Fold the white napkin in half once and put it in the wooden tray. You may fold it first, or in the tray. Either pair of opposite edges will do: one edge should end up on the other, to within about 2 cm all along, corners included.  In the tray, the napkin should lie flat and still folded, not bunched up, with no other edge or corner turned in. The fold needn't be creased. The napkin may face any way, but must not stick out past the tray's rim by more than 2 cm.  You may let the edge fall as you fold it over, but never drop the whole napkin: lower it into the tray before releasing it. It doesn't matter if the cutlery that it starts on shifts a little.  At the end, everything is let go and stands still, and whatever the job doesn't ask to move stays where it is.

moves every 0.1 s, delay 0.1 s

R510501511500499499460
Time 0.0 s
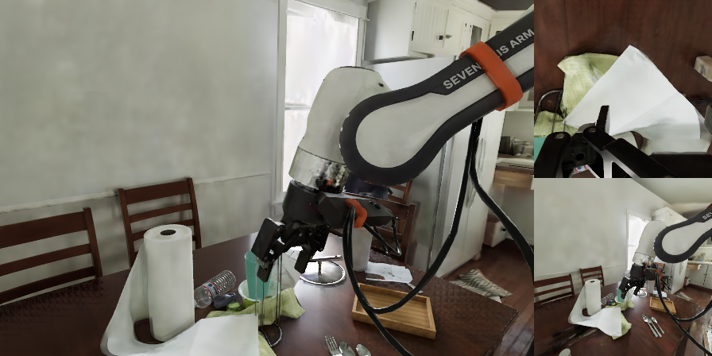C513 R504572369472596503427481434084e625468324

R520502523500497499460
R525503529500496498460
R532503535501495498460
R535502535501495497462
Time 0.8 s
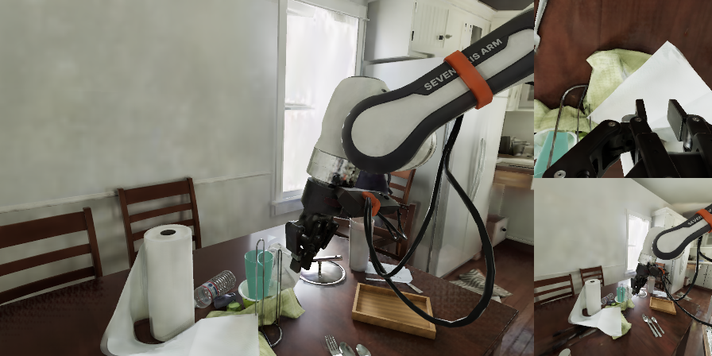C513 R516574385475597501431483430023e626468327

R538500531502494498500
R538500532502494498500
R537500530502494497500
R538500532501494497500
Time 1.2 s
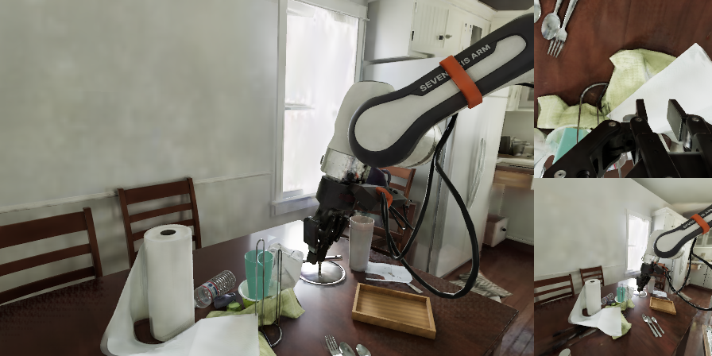C513 R525576396477597501434485427023e627468328

R538501533501493497500
R536501532501493497500
R535501534501493497500
R534502535501494497500
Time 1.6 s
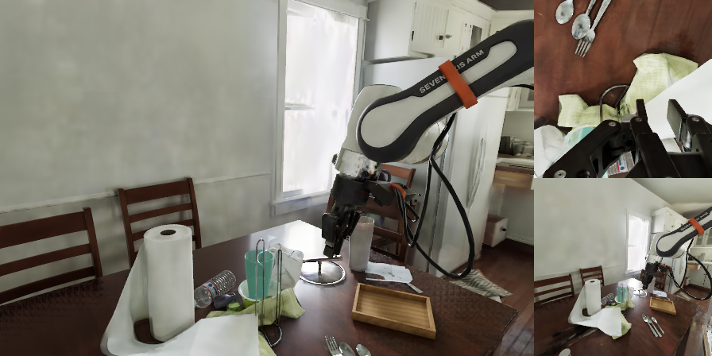C513 R535577406479598500437487423023e628468329

R533503537501494497500
R533504539500493496500
R533505540500493496500
R532506540500493496500
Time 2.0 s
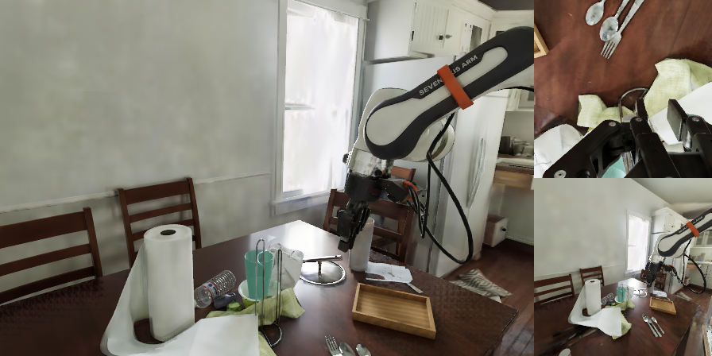C513 R543578414480598500440488421023e628468331

R532506541500493496500
R533507540500493495500
R533507541500493495500
R524505531500494496500
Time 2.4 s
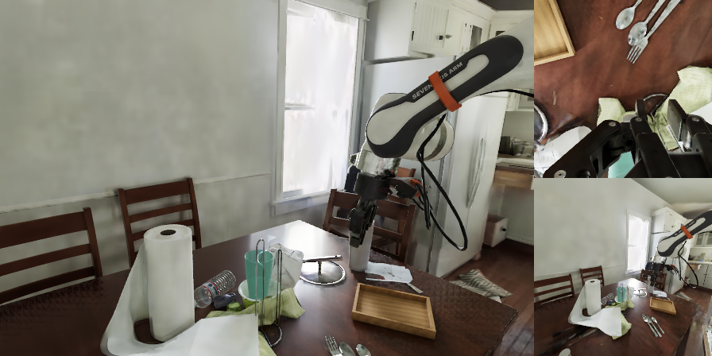C513 R554580426483599500445490417023e625467336

R524506531500494496500
R526507532500494496500
R530508537500493496500
R525506530500495497500
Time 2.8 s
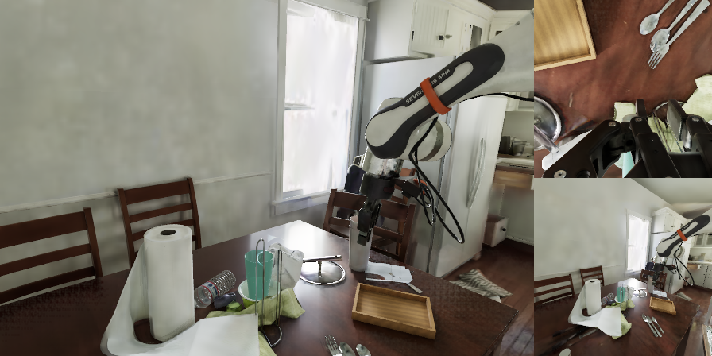C513 R561583435486599499449492415023e622468340

R526507532500495497500
R526508533500494497500
R529510536500494497500
R524508530500495497500
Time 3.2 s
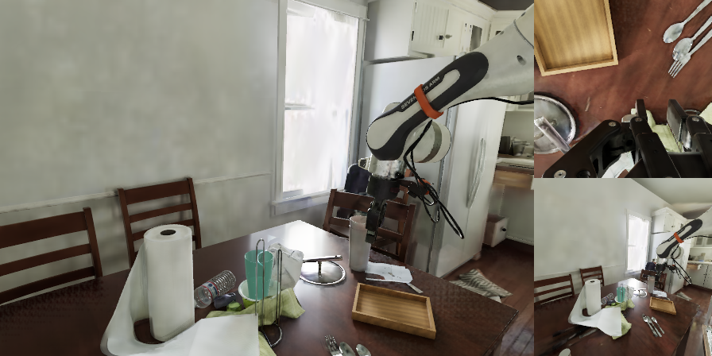C513 R569585444488599500452494412023e619468345

R524509531499495498500
R524510533499495498500
R526512536499495498500
R520509529499496499500
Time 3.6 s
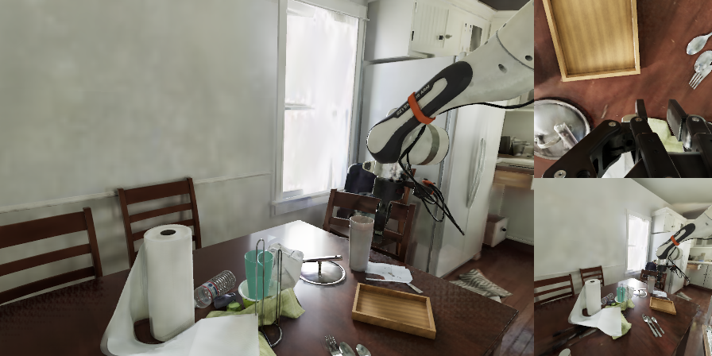C513 R577589452491600500456496410023e615469351

R521511530499495499500
R522512532499495499500
R525514536500494498500
R528516539500494498500
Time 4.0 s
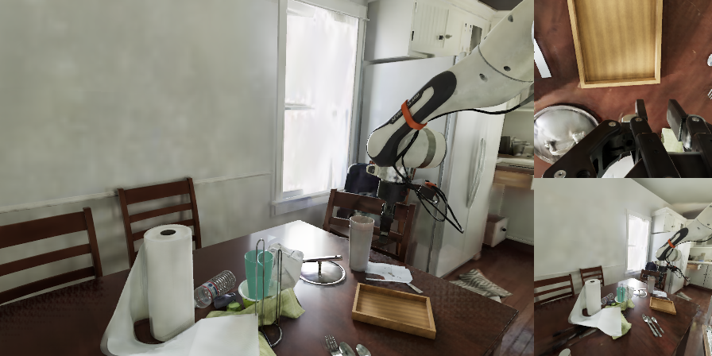C513 R584592460493600500460497409023e611472357

R529518540500494498500
R529519541500494498500
R529519542500494498500
R528519542500494498500
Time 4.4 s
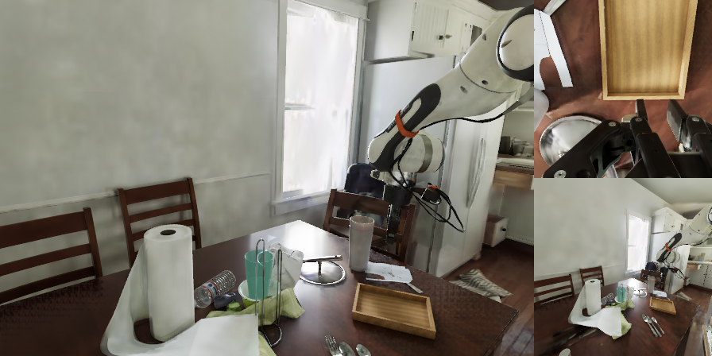C513 R593598470496600500465498406023e607475366

R525518539500495498500
R518513530500496499500
R514511526500496500500
R510508523500496500500
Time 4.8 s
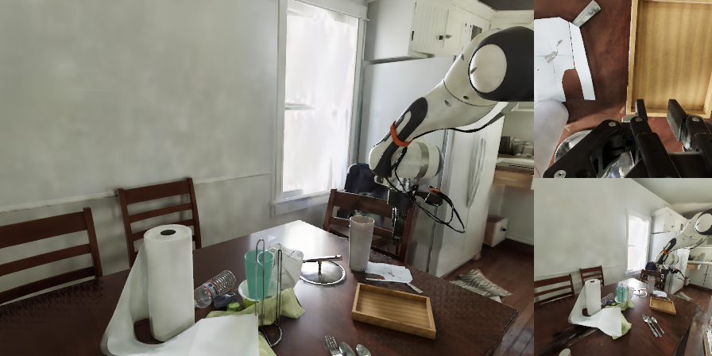C513 R601603479500600500468500405023e603481374

R509507521500496501500
R508506518499497501500
R506505516
R505504514
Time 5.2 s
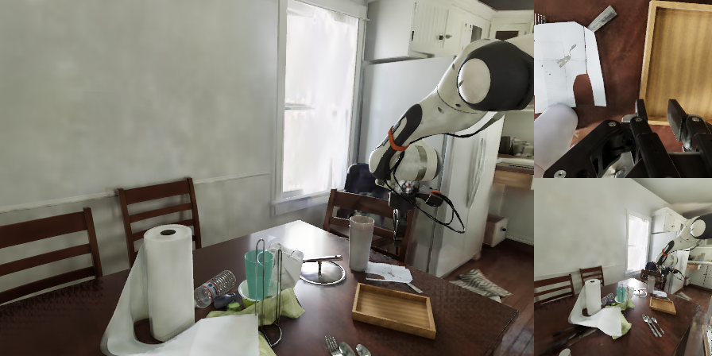C513 R604606484501600500471500404023e602484379

R503503513500498502500
R503503511
R502502511500498502500
R502502510
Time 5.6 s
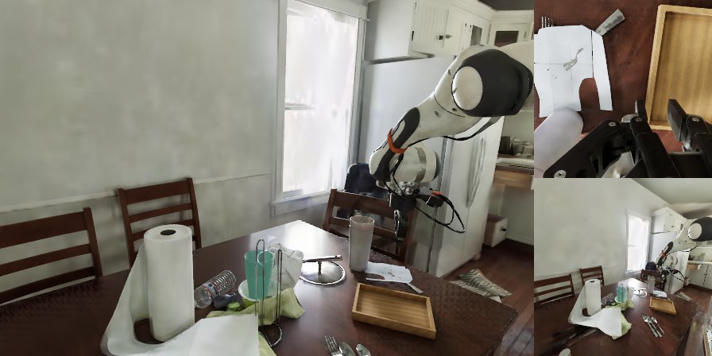C513 R606607487502600500472500404023e602486381

R500501508
R499500506
R498499505
R497498504
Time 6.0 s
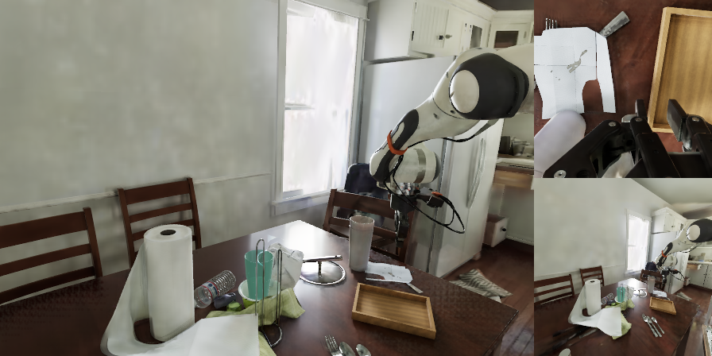C513 R607608488502600500473501404023e602487383

R497498504
R498498503
R499499502
hold
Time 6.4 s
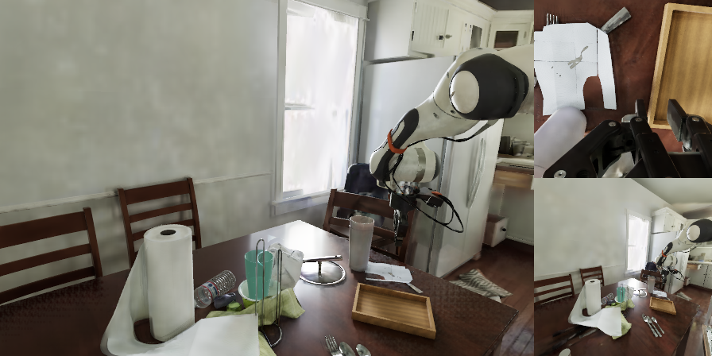C513 R607608489500600500473500404023e602487383

hold
hold
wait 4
R502513507
R503526514
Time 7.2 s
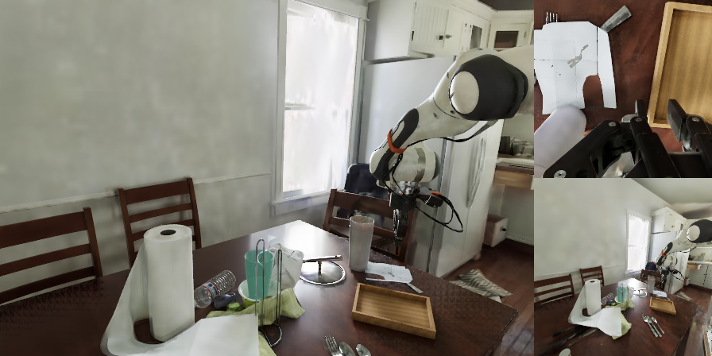C513 R607608489500600500473500404023e602488384

R504531517
R505539523
R505543527
R504537525
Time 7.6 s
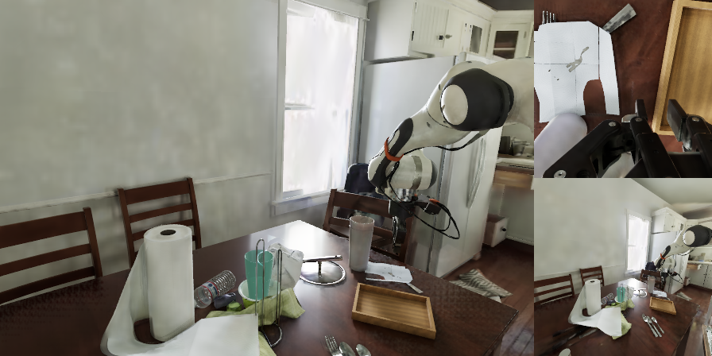C513 R607614491499600498473498404023e602491388

R504538526
R504539527
R503532524
R503534522
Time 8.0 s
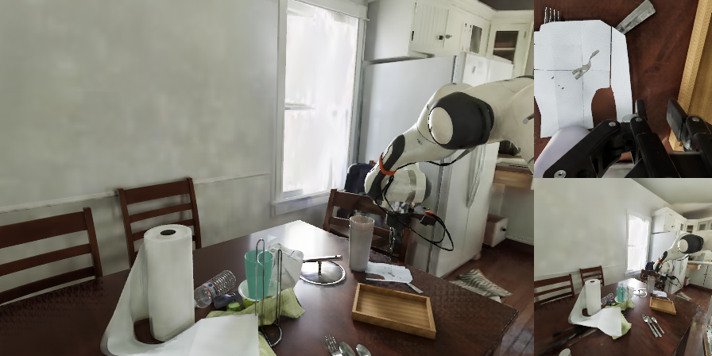C513 R608627497499600498473498404023e601501396

R503534520
R502532518
R502523515
R501519512
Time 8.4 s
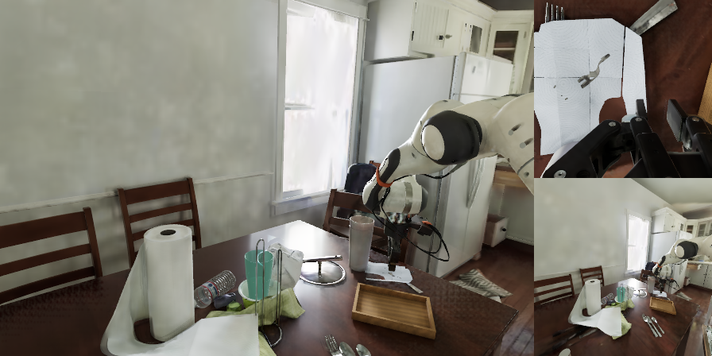C513 R609637501499600498473497404023e601508401

R500516509
R500515507
R500514506
R500512506
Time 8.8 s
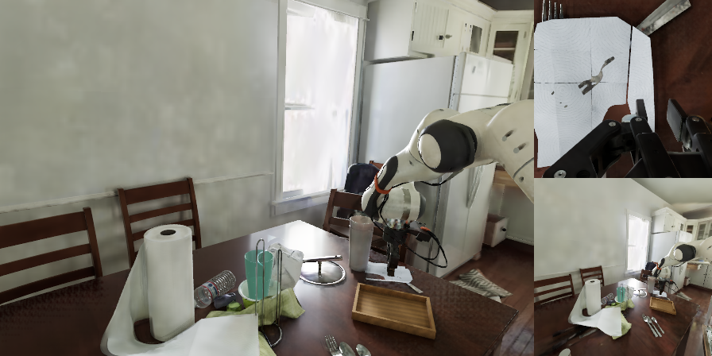C513 R609642502499600498473498404023e601512404

R500510506
R501510506
R501510505
R501510505
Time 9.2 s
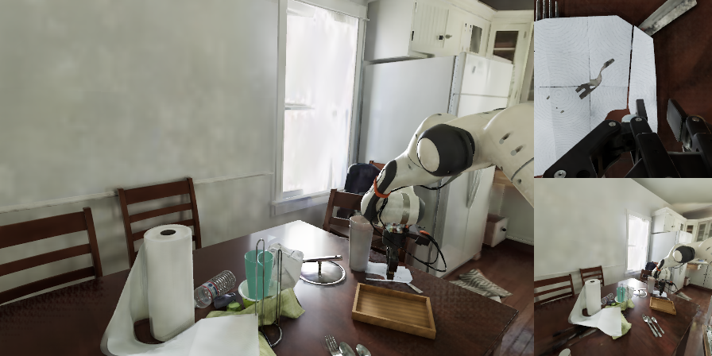C513 R609645502499600498473498404023e601514405

R501507505
R500504506
R500502506
R500500505
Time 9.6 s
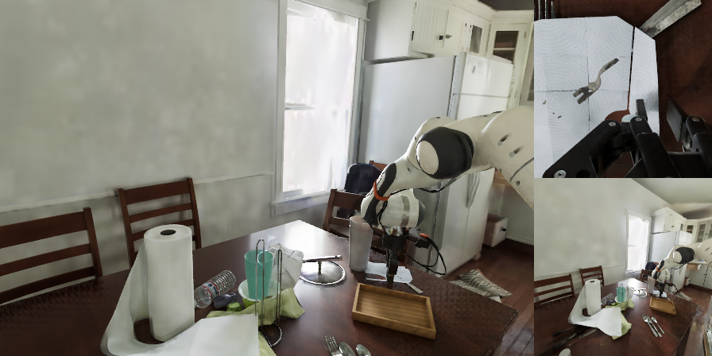C513 R609647502499600498473498404023e601516405

R501500505
R501500505
R501501503
hold
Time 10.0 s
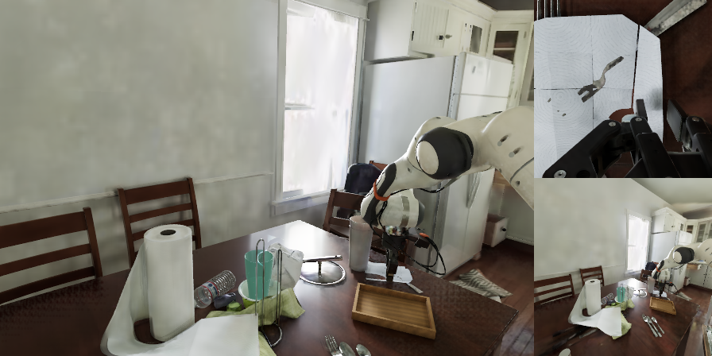C513 R609647503500600499473499404023e601516405

hold
hold
hold
hold
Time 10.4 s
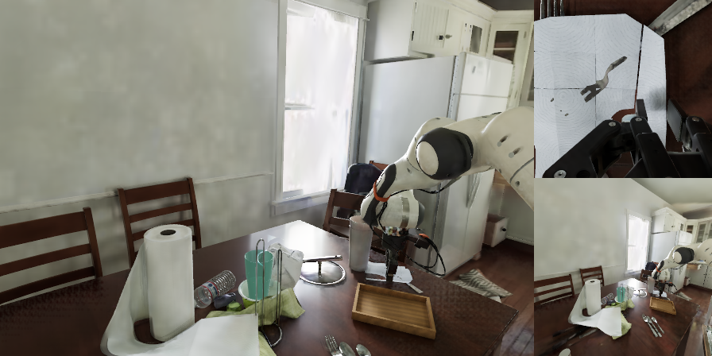C513 R609648503500600500473500404023e601516405

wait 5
R500499499500499500476
R500499499500499500476
R500499499500500500479
R499499499500500500489
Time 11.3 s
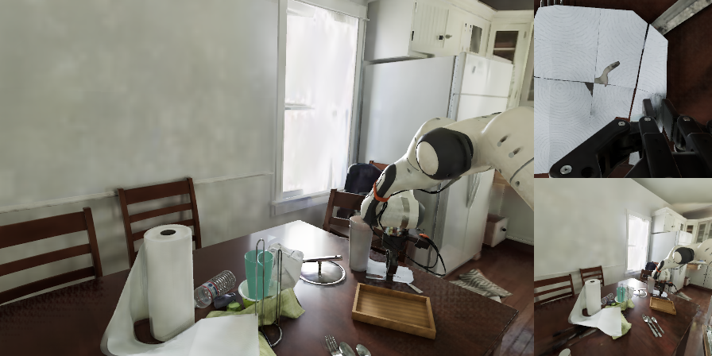C513 R609648503500600500474500403010e601516405

R499499499500500500490
R499498499500500500491
R500498499500500500491
hold
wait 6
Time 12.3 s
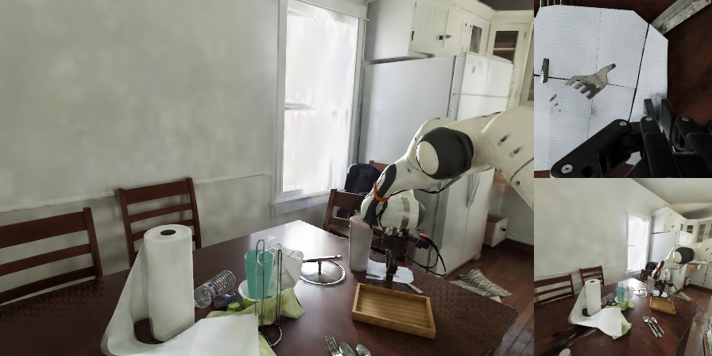C513 R609648503500600500474500403009e601516405

hold
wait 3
R499489500
R499477500
R499462498
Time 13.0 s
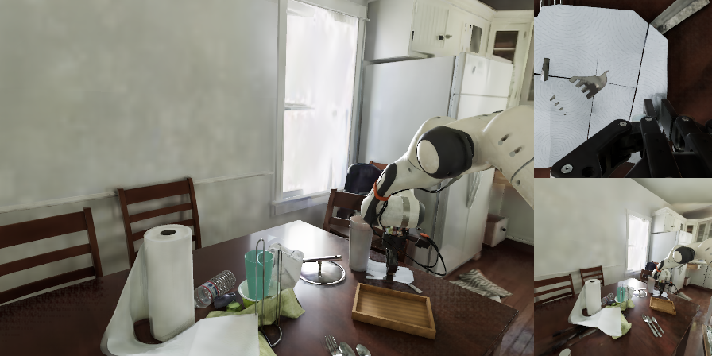C513 R609647503499600500474500404009e602514405

R499452494
R499444488
R500439483497500498491
R498437474497501498491
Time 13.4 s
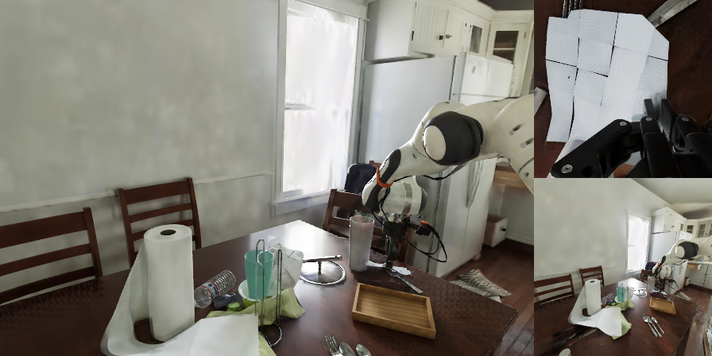C513 R608634504498600502475502403009e602507401

R496437467497502498491
R493441454497504498491
R490445445497505498491
R489457440498504498491
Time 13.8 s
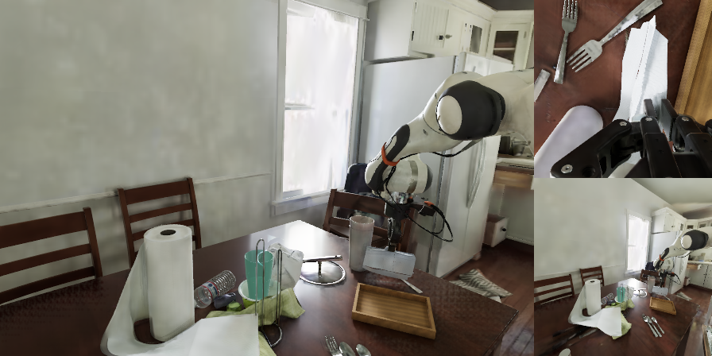C513 R606616497498600502475501403009e603494391

R489468440498504498491
R491476442498504498491
R496484458499503498491
R497489462500503498491
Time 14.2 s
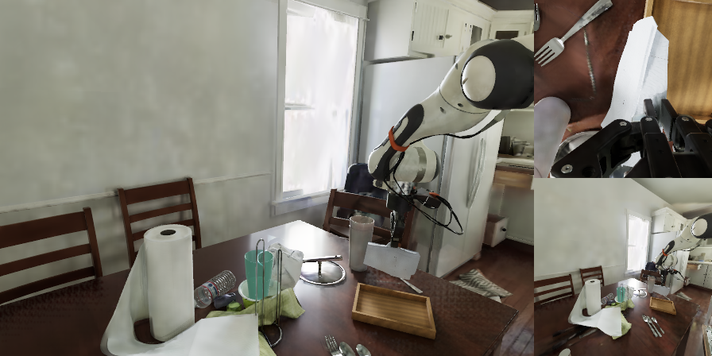C513 R601606481498600499474499404009e605483378

R496491462501503498491
R495492458502503498491
R495493466502503498491
R493492464502503499491
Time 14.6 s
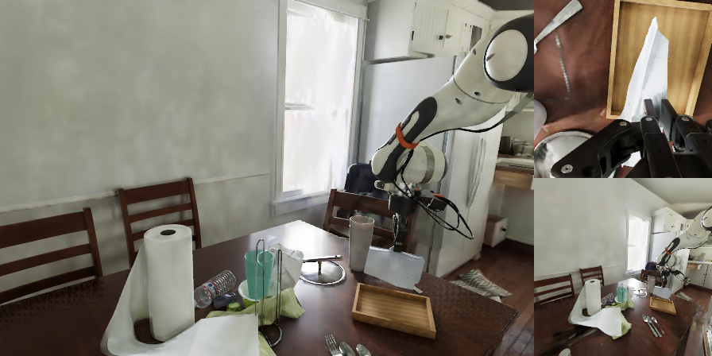C513 R598605469499600498473498404009e607477369

R493492463502503499491
R492493460501503499491
R494493469501503499491
R492494468502503499491
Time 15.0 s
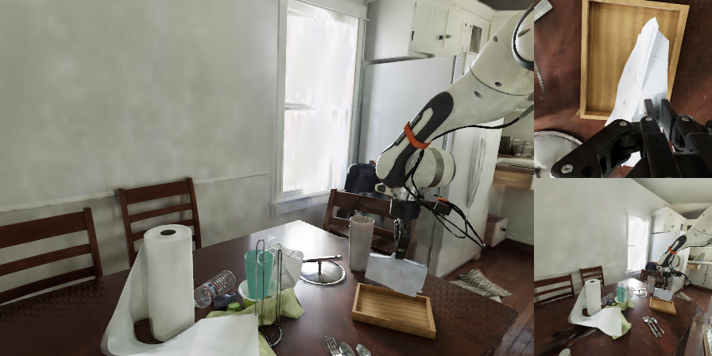C513 R595604457499600498474498404009e610473361

R490494467502503499491
R488495464502503499491
R485497461502503499491
R485499460502503500491
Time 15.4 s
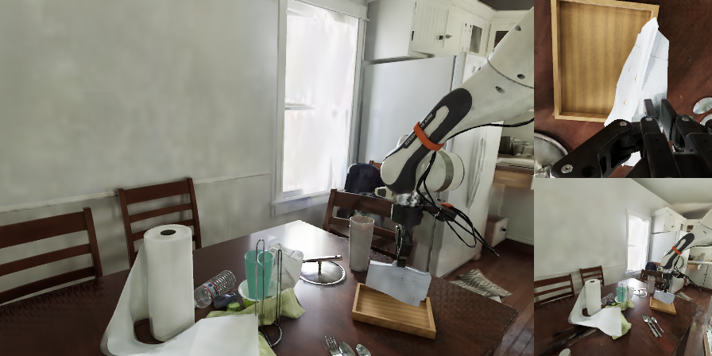C513 R591605445500600498474498404009e614470353

R487499465502503500491
R488505467502503500491
R488510468502504500491
R492508479502504499491
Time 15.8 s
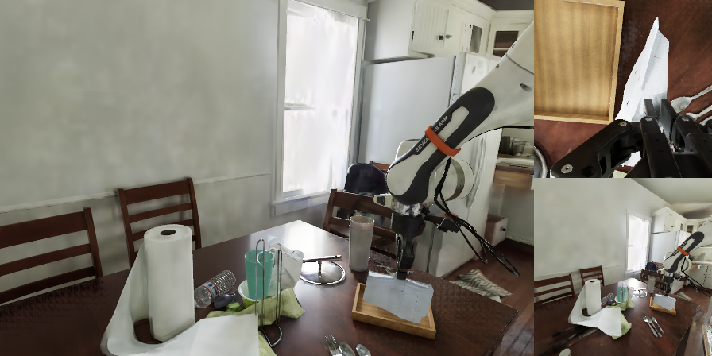C513 R586607432500600498474498403009e618468347

R495516490502503499491
R498522500502503499491
R502527512502503499491
R505532521501504499491
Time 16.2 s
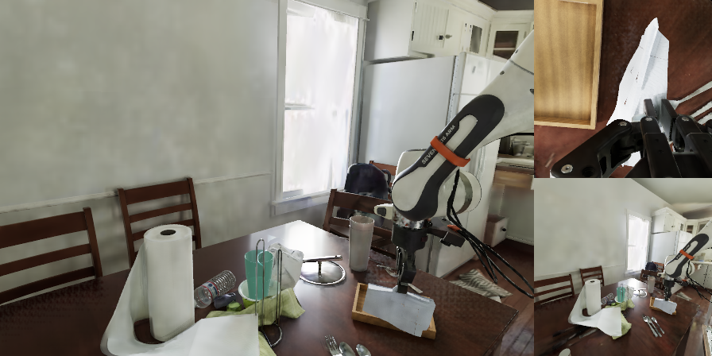C513 R584612426499600499474499403009e618468346

R508531532500504499491
R511529541
R514525551
R516522557
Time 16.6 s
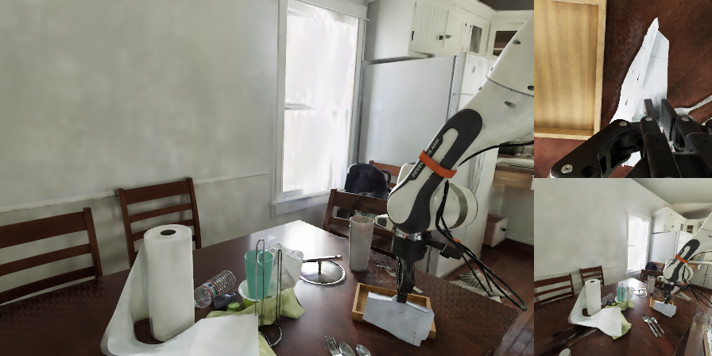C513 R586619428499600499472499404009e612470353

R519522560
R520523561
R520524562
R518526562
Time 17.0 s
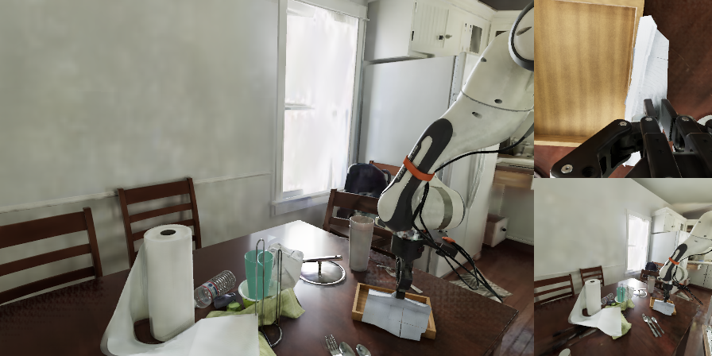C513 R591624440499600500472499404009e607474363

R517527561
R516527560
R515525559
R514523556
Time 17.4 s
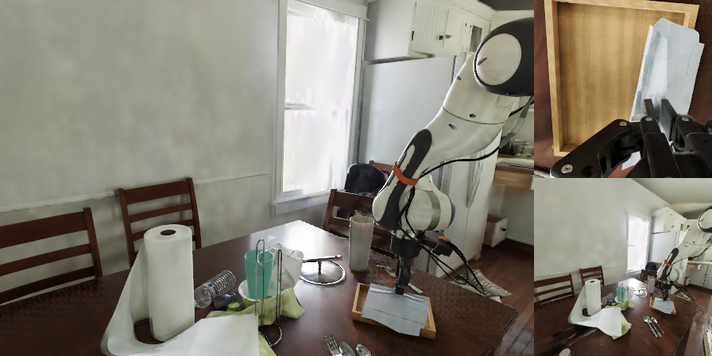C513 R595628452500600501472501404009e603479372

R510518544
R508515539
R507512535
R506511533
